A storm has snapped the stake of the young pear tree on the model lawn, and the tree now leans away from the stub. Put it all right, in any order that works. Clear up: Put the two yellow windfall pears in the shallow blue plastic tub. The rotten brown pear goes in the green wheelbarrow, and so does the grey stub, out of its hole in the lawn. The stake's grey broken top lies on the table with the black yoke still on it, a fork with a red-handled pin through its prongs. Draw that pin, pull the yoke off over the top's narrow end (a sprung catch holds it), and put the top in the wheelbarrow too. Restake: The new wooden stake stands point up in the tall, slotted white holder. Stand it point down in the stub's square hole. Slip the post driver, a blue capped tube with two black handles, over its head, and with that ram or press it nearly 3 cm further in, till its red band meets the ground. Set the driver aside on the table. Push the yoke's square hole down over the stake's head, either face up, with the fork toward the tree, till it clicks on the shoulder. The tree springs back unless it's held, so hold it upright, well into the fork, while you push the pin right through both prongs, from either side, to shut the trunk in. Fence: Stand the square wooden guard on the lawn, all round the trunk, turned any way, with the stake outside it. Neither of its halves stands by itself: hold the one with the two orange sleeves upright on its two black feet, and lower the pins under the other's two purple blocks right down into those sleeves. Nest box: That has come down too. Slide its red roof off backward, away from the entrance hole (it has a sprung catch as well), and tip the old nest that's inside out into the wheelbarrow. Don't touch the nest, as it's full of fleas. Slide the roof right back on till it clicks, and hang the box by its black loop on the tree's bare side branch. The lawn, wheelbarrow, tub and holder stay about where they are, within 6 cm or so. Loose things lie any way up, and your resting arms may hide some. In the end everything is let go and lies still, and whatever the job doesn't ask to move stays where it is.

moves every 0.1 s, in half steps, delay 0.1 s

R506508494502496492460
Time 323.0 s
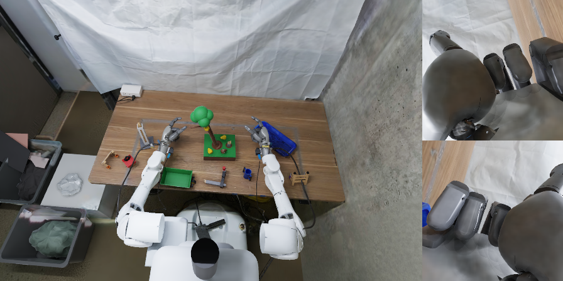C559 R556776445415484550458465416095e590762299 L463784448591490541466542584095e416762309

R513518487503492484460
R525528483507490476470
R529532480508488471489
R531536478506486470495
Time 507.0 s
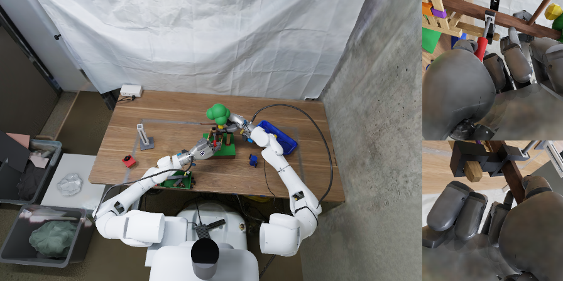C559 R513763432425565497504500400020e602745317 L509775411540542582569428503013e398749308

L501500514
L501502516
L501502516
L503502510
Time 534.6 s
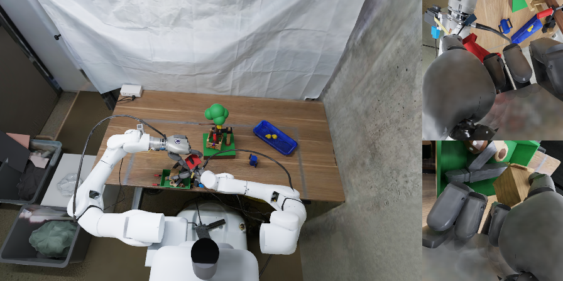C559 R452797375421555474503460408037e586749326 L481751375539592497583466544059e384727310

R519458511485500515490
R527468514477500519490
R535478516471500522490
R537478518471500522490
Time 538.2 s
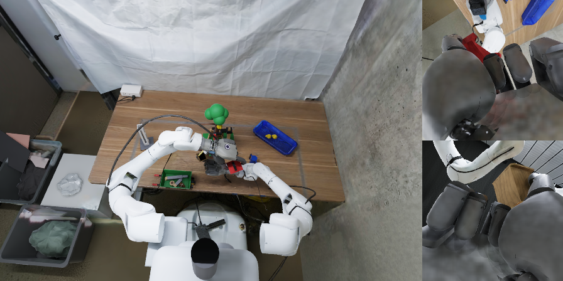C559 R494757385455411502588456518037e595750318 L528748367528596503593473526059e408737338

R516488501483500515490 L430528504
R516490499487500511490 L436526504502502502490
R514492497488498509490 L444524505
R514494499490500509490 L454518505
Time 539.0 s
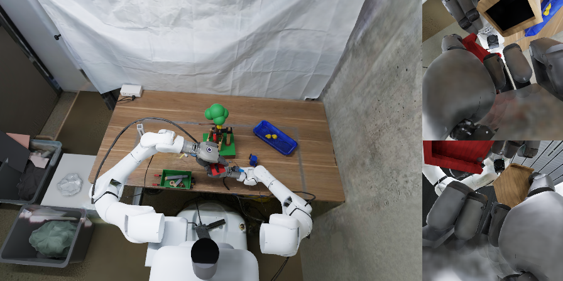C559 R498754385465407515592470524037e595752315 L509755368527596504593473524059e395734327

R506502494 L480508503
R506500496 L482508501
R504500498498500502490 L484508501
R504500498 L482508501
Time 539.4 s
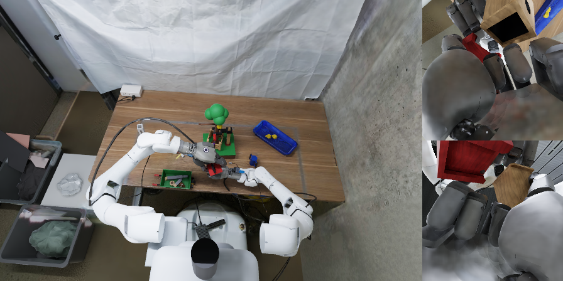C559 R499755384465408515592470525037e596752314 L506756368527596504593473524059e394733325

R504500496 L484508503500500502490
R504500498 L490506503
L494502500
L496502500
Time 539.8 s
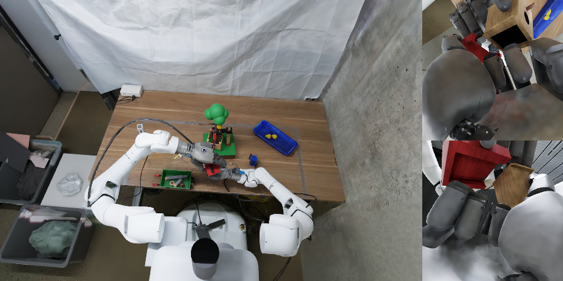C559 R499755383466407516592470525037e596752314 L504757368526596504593474524059e393733324

hold
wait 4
L496500506
L497496510
L497496510500498502490
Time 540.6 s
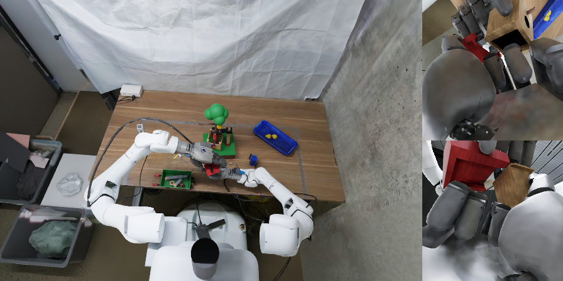C559 R500755383466407516592470525037e596752314 L503757369526597504593474524059e393732325

L499494510
L498494508
L497494512
L497494512
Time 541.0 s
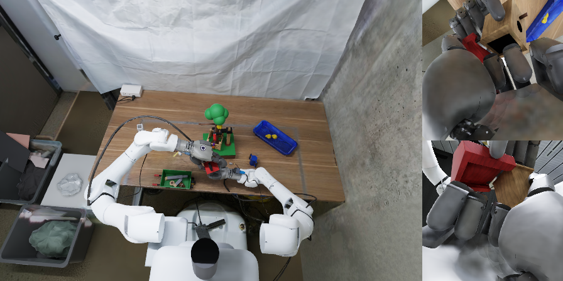C559 R500755383466407516592471525037e596752314 L502757371525597505593475525059e393731326

L499494512
L497492514
L495492516
L493490520
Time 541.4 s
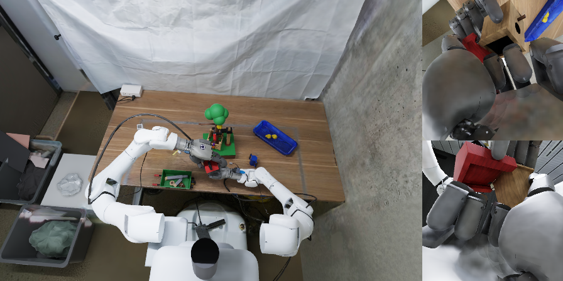C559 R500755384466407516592471525037e596752314 L502756371525597504594475524059e393731327

R498502498 L493492520
R498504496 L491494525
R498504496 L492494527
R498502494 L490494531
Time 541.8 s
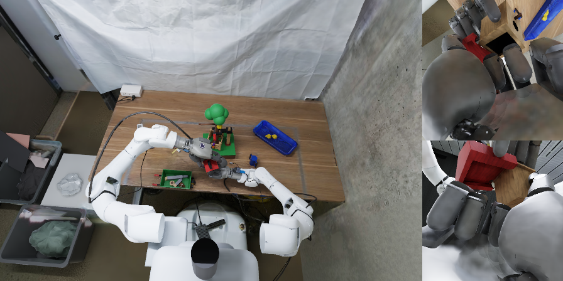C559 R500755384467407516593471524037e596752314 L502755372526597503594474523059e394731328

R496502494 L490494529
R500500500500500500490 L500500500500500500490
L500500500
hold
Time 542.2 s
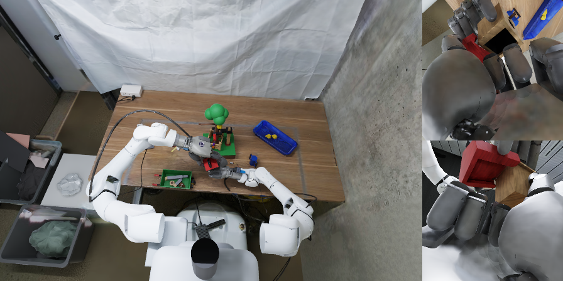C559 R500755385466407516593470524037e596752314 L502754373526596503594474523059e394730329

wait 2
L502504496
L504506492
L505506488
L507506484
L507504484
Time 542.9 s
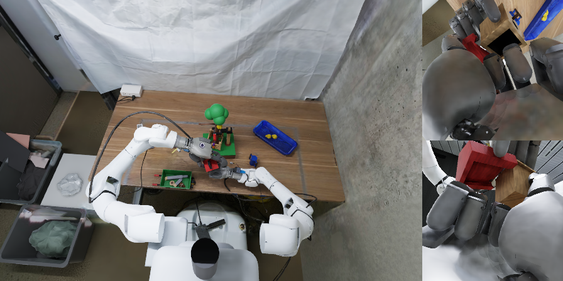C559 R500755384466407516593471524037e596752314 L502755372526597503594474523059e394731328

L507504484
L505502488
L504502492
hold
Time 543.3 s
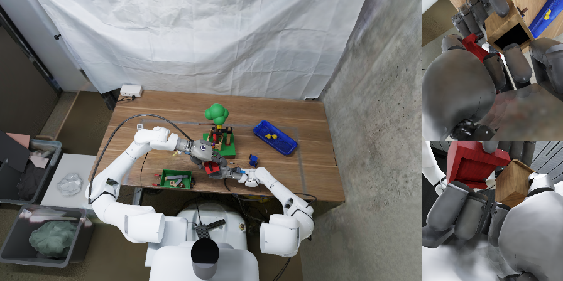C559 R500755384466407516593471524037e596752314 L503756370526597503594474523059e393731327

hold
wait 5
L498494502488502497490
L498488504478506493490
L497488512471508492490
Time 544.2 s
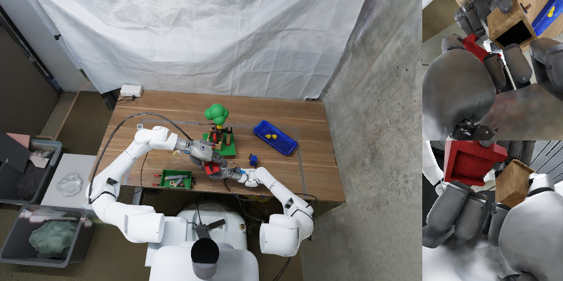C559 R500755384466407516593471524037e596752314 L503755369528596497594473523059e394731328

L497488512467508492490
L495492514470506494490
L495494512472506494490
L498498506484504497490
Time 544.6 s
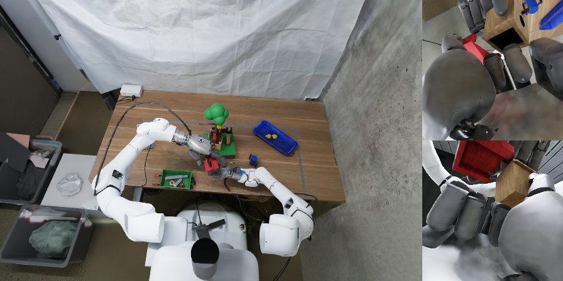C559 R500755384466407516593471524037e596752314 L502751370534591475593472524059e398730334

L500506506
hold
hold
hold
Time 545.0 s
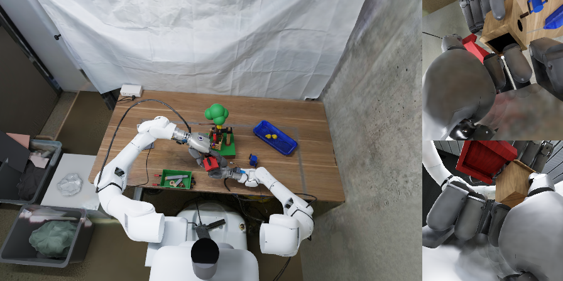C559 R500755384466407516593471524037e596752314 L502751371534589470593473525059e400730337

hold
L498500502
L496500506502502498490
L496498508
L499498510
L499498510
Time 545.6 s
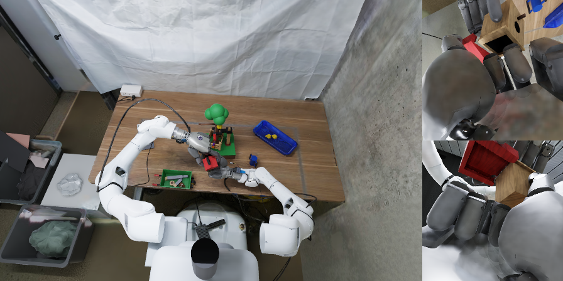C559 R500755384466407516593471524037e596752314 L501751372534589471593472523059e401730338

L499500510
L497500510
L497500512
L495500514
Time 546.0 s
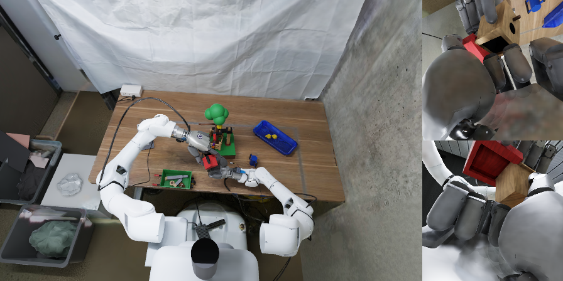C559 R500755384466407516593471524037e596752314 L501751374534589471593472523059e402730339

L497500512
L498500506
hold
hold
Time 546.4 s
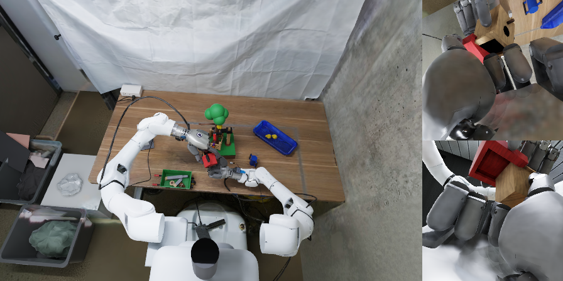C559 R500755384466407516593471524037e596752314 L501751376534589471593472523059e402729340

hold
L498500506
L495500512498498498490
L495500516
L497500510
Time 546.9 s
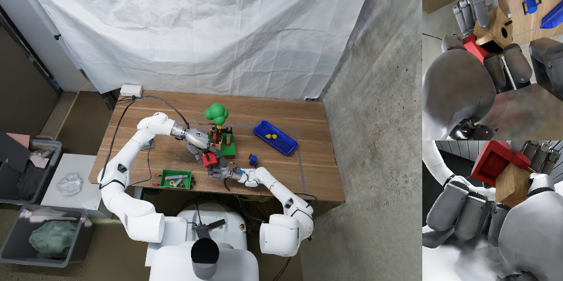C559 R500755384466407516593471524037e596752314 L500751377535589470593471524059e403729340

L497500510
L497500512
L495500516
L497500510
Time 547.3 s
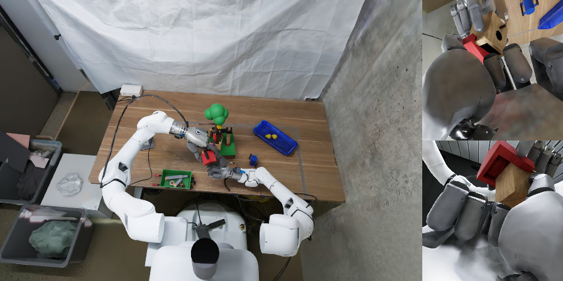C559 R500755384466407516593471524037e596752314 L499751379536589470593471524059e404729341

L497500510
R500500498 L497500512500498500490
R500502498 L495500516
R498502498 L495500514
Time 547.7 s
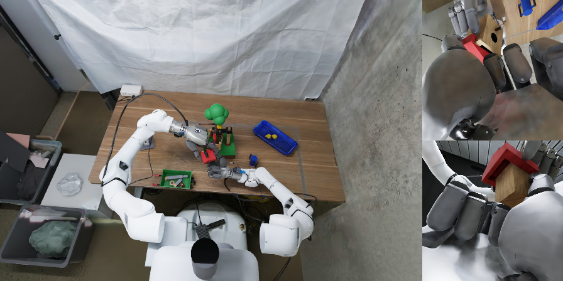C559 R500755384466407516593471524037e596752314 L499751381536589471592471525059e405728343

R498500496 L495500514
R498502494498498500490 L495498514500498502490
R496502494 L495498514
R498502494 L497498514e508502504
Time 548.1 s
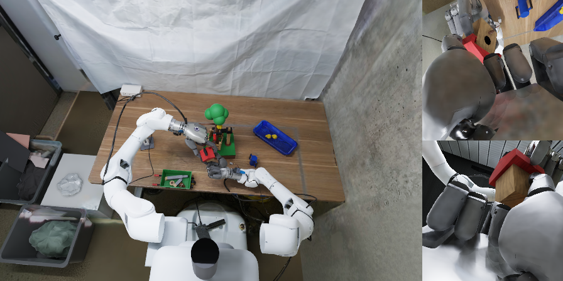C559 R500755384466407517593471524037e596752313 L498750383535589471592471525059e406727344

R496502494 L495498518e508502506
R496502492 L495498516
R495504490500496500490 L493498516500494500490
R495504486 L493498518498494500490
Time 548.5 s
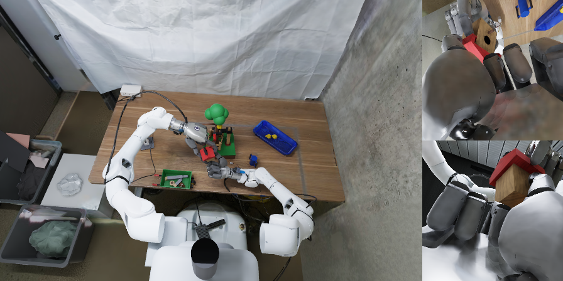C559 R500755384467407517593471523037e597752313 L498750384535589470593471524059e407728345

R500500500500500500490 L500500500500500500490
hold
hold
hold
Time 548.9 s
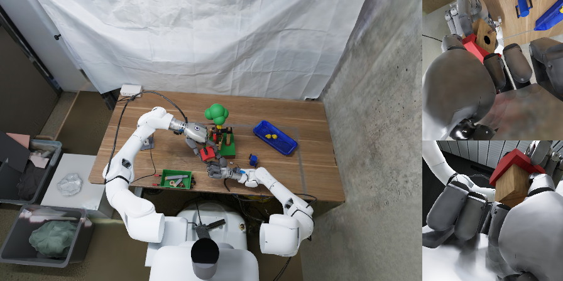C559 R500755384467407517593471524037e596752313 L498750384536589470593471524059e407728345

hold
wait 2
L500500502498498500528
L500498502498500500528
L500500502500500500522
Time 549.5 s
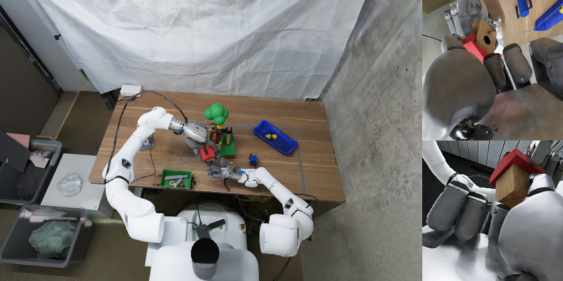C559 R500755384467407517593471524037e596752313 L498750385536589470592471525069e407728345

hold
L502500496
L502498496
hold
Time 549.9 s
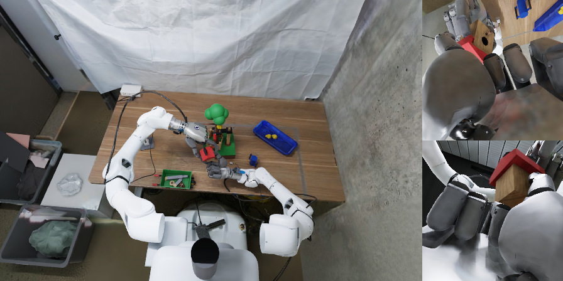C559 R500755384467407517593471524037e596752313 L498750385536589470592471525080e407728345

L496490502
L490478507
L487472513
L487474513
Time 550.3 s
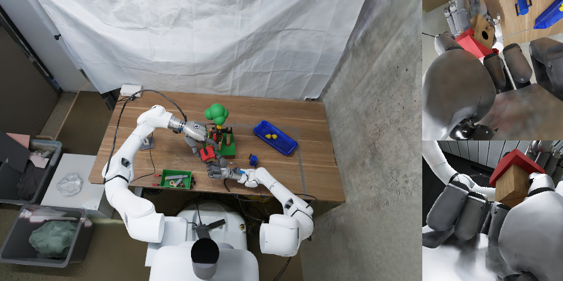C559 R500755384467407517593471524037e596752313 L497747385536588470592471524080e407726346

L489480511
L490486509
L490488509
L492488508
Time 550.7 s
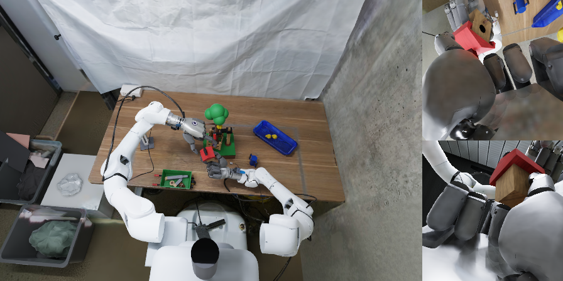C559 R500755384467407517593471524037e596752313 L496743386536588470592471524080e406723347

L492488508
L492488506e490478505
L492490506e490478503
L494496504
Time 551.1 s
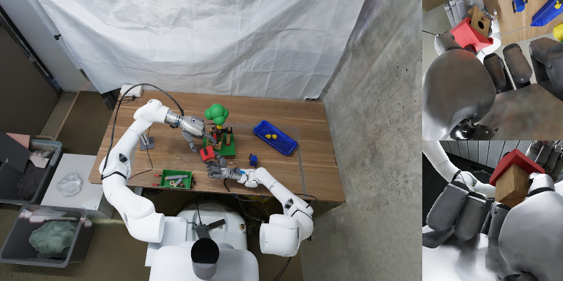C559 R500755384467407517593471524037e596752313 L495740388536588470592471525080e406721347

hold
hold
hold
hold
R502498496504504502490 L500500498496494494484
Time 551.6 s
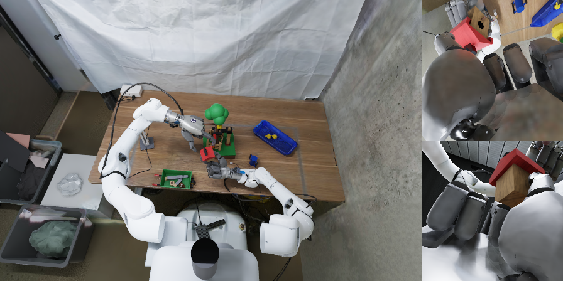C559 R500755384467407517593471524037e596752313 L494740388536589470593471524080e405720347

R504494492508508504490 L504500496489488489484
R507498484512518505490 L505504490483484485493
R511504479514524507490 L507506486481480481500
R518508473514528507490 L507506484481480479500
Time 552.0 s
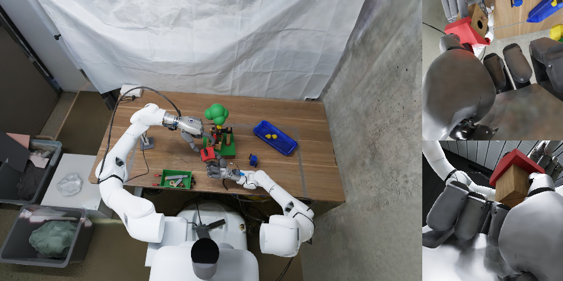C559 R501754383470405512595472513037e597754309 L495740387546583467587465535066e402723342

R525506475514530505490 L507506482479480479500
R535504476514530503490 L509506483479480479500
R539504478514530501490 L507508482479478479500
R545506479512530499490 L507510482479478479500
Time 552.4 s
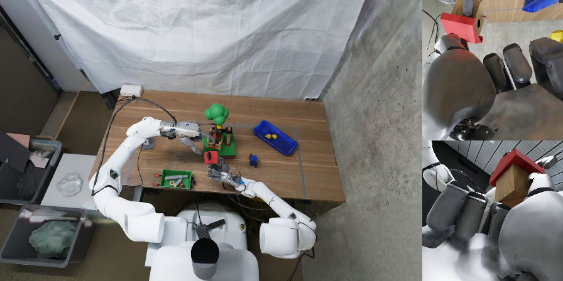C559 R506755379475404507596474490037e599757298 L497740385563569465574459553066e396730332

R547506477512532497490 L507512482479480481500e482534435
R543506480510528495490 L509522481481480481500e488536439
R537506482508522496490 L509528481481480479500
R521504489504510498490 L509536479479480479500
